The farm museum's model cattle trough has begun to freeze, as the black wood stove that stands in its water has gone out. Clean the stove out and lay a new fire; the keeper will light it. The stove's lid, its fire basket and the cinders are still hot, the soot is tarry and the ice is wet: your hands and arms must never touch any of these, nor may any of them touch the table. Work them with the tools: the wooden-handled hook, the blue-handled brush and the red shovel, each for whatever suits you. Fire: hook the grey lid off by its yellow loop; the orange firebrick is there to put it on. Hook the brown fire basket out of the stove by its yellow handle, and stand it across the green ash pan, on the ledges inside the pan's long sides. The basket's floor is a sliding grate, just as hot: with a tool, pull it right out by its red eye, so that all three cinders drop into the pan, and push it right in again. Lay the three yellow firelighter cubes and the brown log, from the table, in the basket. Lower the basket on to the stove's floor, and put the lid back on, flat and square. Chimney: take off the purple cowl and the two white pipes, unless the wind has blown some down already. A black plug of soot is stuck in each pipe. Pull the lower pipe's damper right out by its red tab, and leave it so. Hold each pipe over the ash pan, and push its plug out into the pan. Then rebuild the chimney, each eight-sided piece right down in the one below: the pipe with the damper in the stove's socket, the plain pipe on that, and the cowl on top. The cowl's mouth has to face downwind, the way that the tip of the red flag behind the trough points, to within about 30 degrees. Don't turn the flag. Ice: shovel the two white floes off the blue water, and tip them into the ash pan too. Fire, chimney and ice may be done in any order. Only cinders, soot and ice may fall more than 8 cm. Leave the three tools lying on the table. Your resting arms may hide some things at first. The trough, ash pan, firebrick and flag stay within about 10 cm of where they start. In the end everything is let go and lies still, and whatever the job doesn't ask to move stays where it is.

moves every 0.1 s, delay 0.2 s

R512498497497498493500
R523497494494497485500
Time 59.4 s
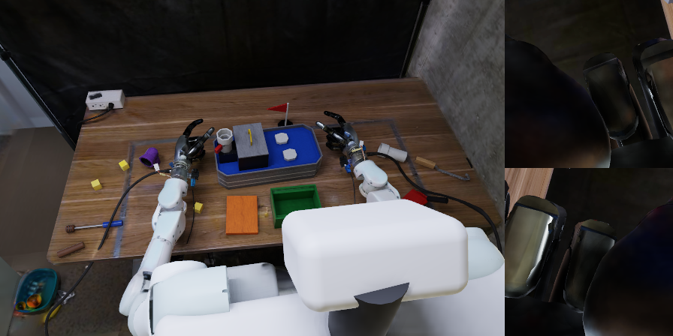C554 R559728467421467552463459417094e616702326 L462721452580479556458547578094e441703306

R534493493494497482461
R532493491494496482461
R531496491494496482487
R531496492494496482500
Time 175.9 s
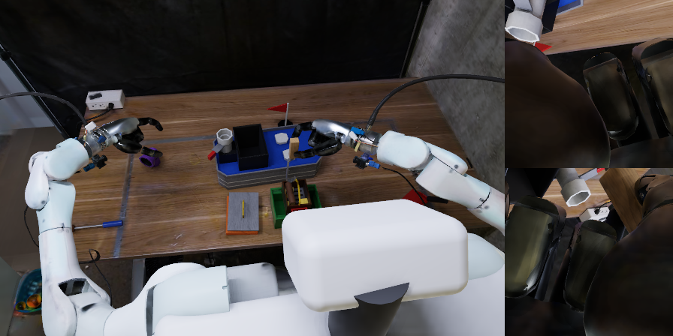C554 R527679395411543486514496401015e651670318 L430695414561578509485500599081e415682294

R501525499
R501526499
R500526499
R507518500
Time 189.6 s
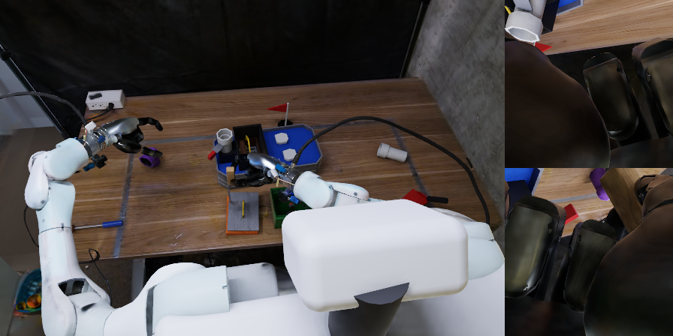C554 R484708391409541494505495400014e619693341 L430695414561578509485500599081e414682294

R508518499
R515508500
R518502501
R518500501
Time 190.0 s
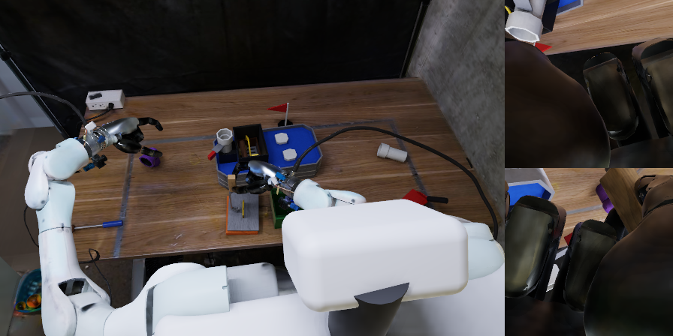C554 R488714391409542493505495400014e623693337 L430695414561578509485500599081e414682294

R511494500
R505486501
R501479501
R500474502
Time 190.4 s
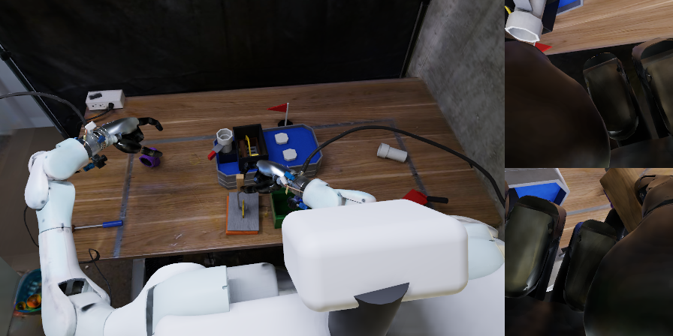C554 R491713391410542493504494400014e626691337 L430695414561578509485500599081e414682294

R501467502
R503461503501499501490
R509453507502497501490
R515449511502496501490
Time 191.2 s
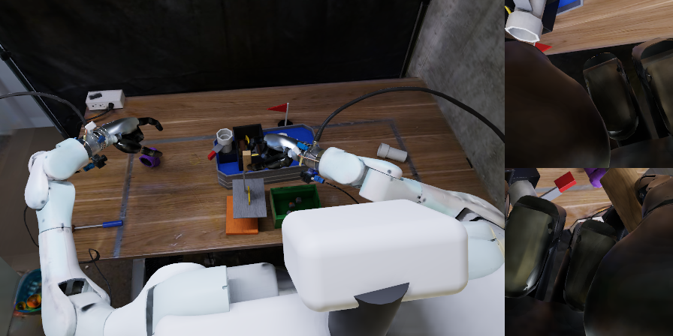C554 R499682395411542485513492401014e630680346 L430695414561578509485500599081e414682294

R520469540502498500490
R515479540502499500490e509477509
R509491540501498500490
R505498540501497499490
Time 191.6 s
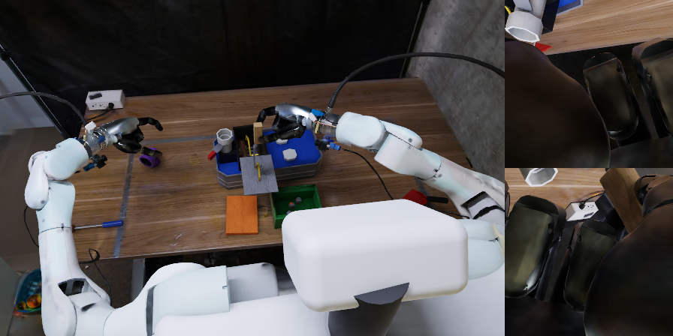C554 R505672408411541481518494402014e634672350 L430695414561578509485500599081e414682294

R501504540
R497505538500499500490
R492505535
R491505535
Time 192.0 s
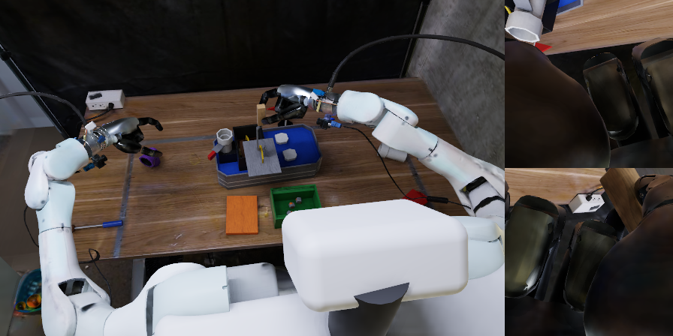C554 R505673422412542479521495402014e632669354 L430695414561578509485500599081e414682294

R493501521
R492499517
R491499518
R492500519
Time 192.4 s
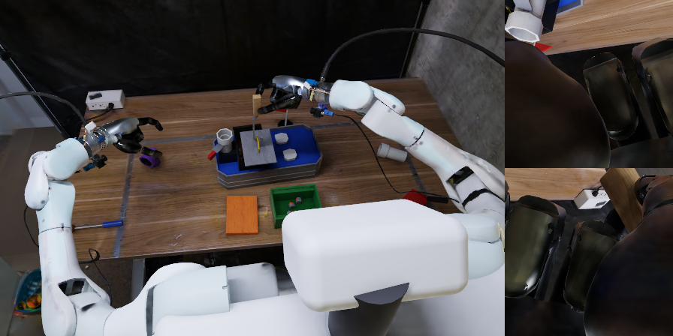C554 R502675433412542479521494402014e626669359 L430695414561579509485500599081e414682294

R494499514
R495498511
R495498509
R495498508
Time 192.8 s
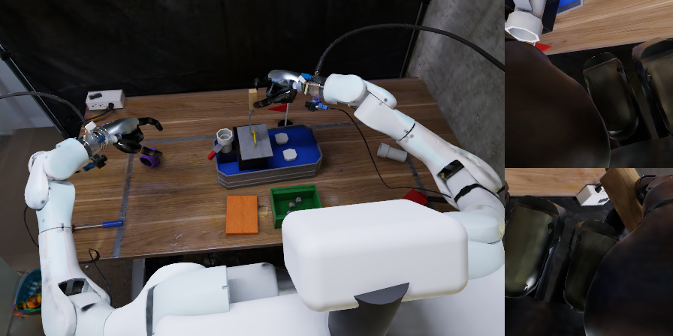C554 R500676438412542479521494402014e623669362 L430695414561578509485500599081e414682294

R495498508
R496498507
R496497507
R496498507
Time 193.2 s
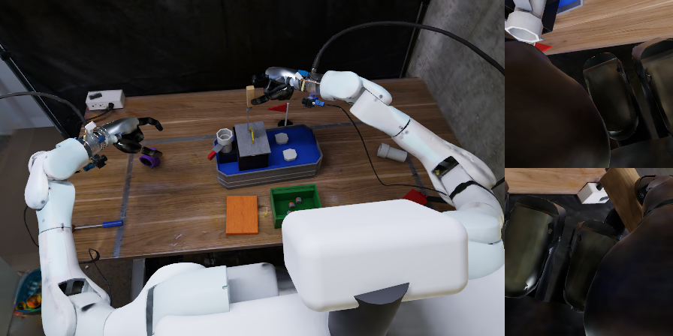C554 R498676441412542479521494402014e620668364 L430695414561578509485500599081e414682294

R497498505
R499498502
R500498500
R500498500
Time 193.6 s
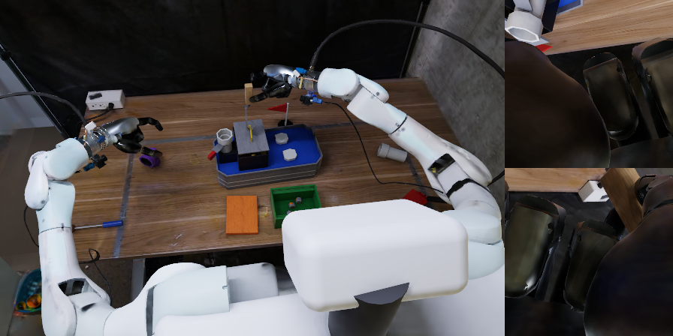C554 R497676443412542479521494402014e619668365 L430695414561579509485500599081e414682294

R500498500
R500498500
R500498500
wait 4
R500501500
R501502499
R501506499
R501509500
R501511501
R501511501
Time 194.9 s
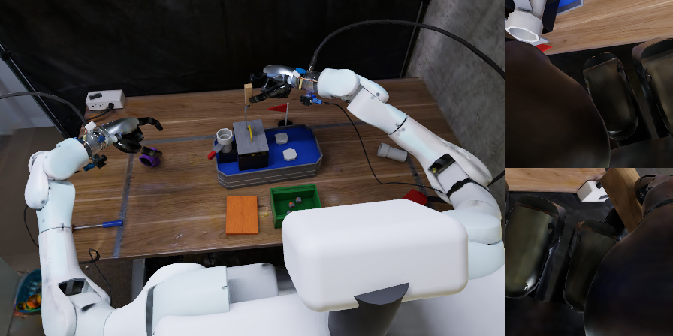C554 R497677442412542479521495402014e619669364 L430695414561579509485500599082e414682294

R501510500
R501509500
R501510501
R502509501
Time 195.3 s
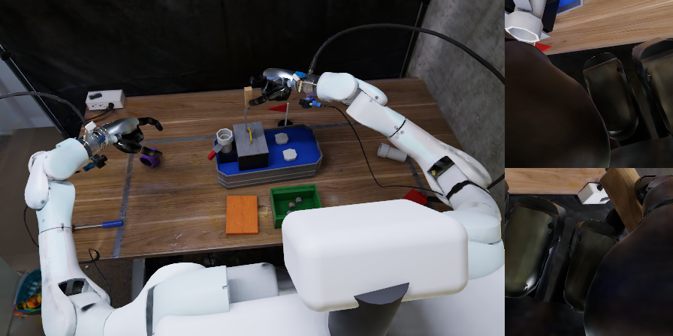C554 R497679442412542479521495402014e619670364 L430695414561579509485500599082e414682294

R502506501
R501504501
R501503501
R501503501
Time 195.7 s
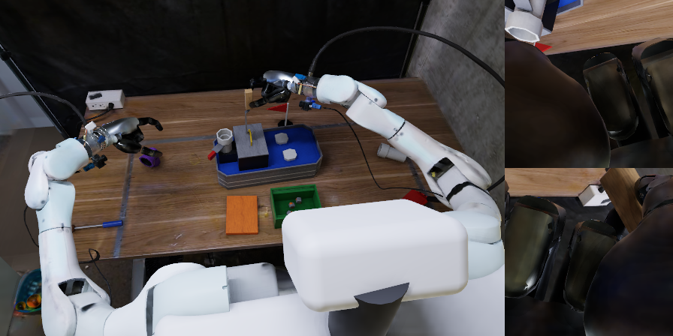C554 R497681443412542479521495402014e619670363 L430695414561579509485500599082e414682294

R501502500
R501502500
R501503500
R501503500
R501502501
R500502501
R500502500
R500502500
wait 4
R500506500
R500510500
R500513500
R500513500499499500490
R494509499
R487504498
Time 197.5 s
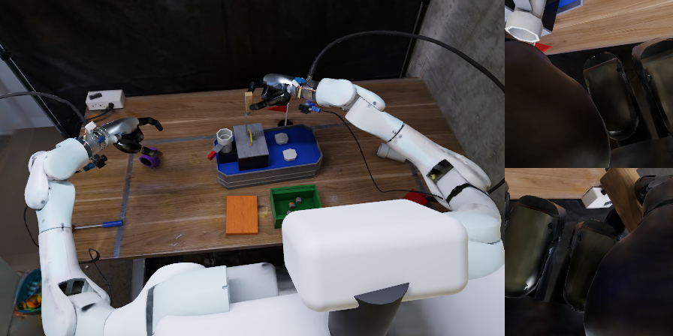C554 R497685443412542478521495402014e618671363 L430695414561579509485500599082e414682294

R483501496
R483498497
R490484499
R496470500
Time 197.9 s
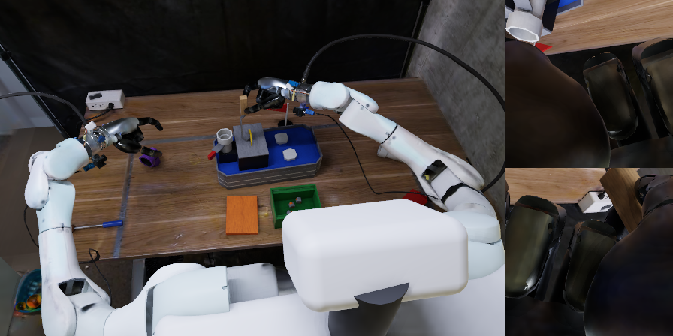C554 R492686442412542478522494403014e616671364 L430695414561579509485500599082e414682294

R508462498502499498490
R517462497503499496490
R528475497504499493490
R534487496504499491490
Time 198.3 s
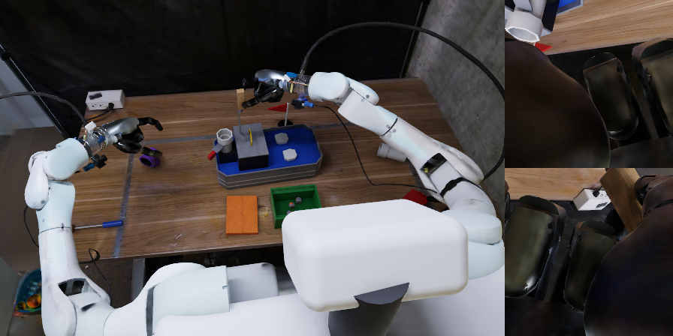C554 R495675440414546477523494403014e618666366 L430695414561579509485500599082e414682294

R537499495504499490490
R536504495504499489490
R535509494504499489490
R533511494504499489490
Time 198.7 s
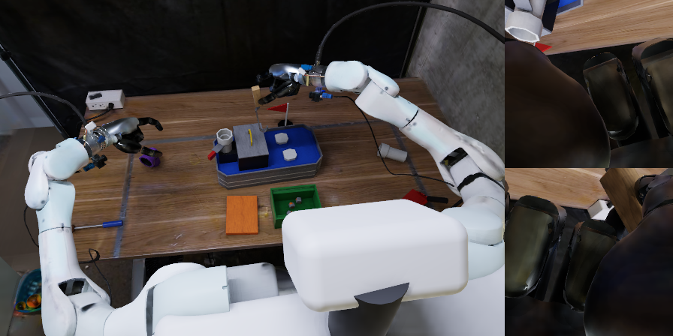C554 R507674438421558478524495403014e626660364 L430695414561579509485500599082e414682294

R533515493504499489490
R532516493504498489490
R532518492504498489490
R531519493503499489490
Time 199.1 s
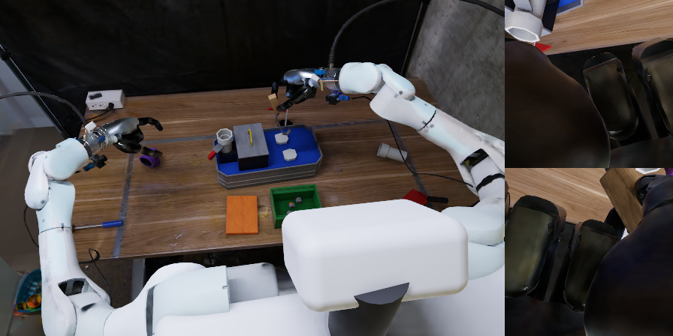C554 R521681434433571480526498403014e634655359 L430695414561579509485500599082e414682294

R530520492503499488490
R530521492503498488490
R529520492503498489490
R530521493503499489490
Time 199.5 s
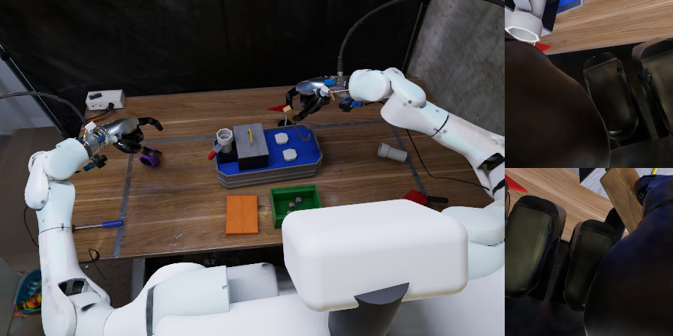C554 R531688432444581482528498404014e639653355 L430695414561579509485500599082e414682294

R529523491503499489490
R528524490503498489490
R528525491503498489490
R528525491503499489490
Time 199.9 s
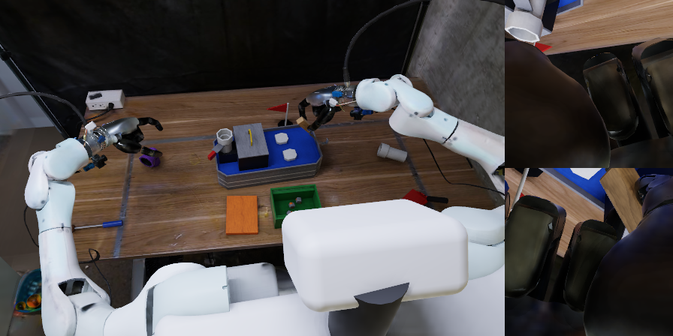C554 R543697429459590487530500405014e645650349 L430695414561579509485500599082e414682294

R528525490502499488490
R527526490502498488490
R526526491503498487490e505505489
R527527490503498487490e504507490
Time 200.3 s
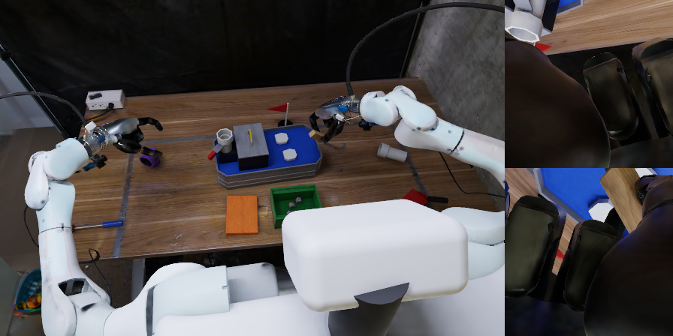C554 R553705427473596491532500405014e647649346 L430695414561579509485500599082e414682294

R524527489503498488490
R525527489502499489490
R525528488502499489490
R526528489502499489490
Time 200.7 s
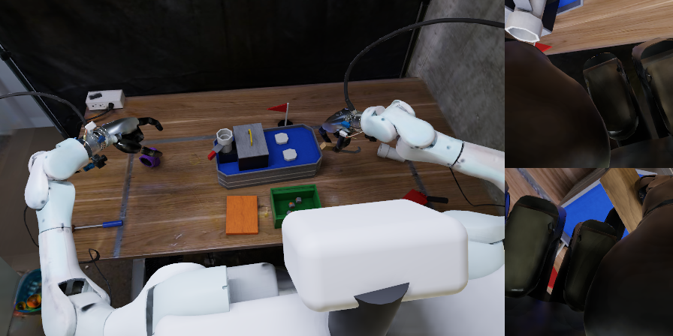C554 R563714424490599496534500406014e649651342 L430695414561579509485500599082e414682294

R525529489502499489490
R525529489502499489490
R524530488501498489490
R524530488501498489490
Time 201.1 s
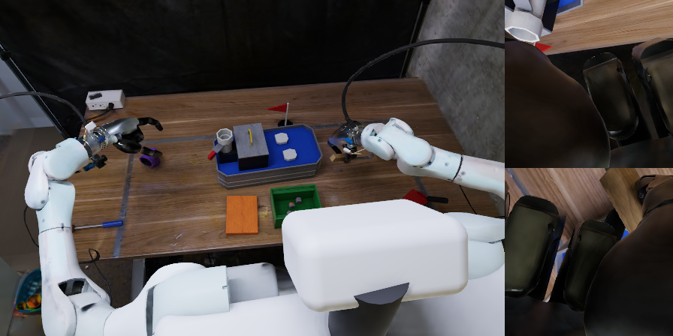C554 R574725421508600503536500407014e651652338 L430695414561579509485500599082e414682294

R524531489502499489490
R525532488502499489490e500515490
R524533487501499489490e500516490
R522533487501499489490
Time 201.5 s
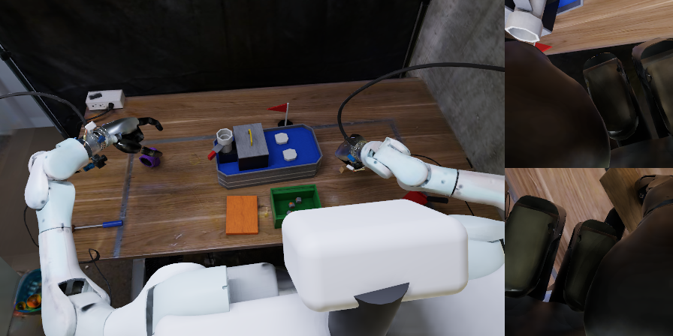C554 R583736419524597508538498408014e651656335 L430695414561579509485500599082e414682294

R520532488502499490490
R517530489501499491490
R513524490500500493490
R508520493500500496490
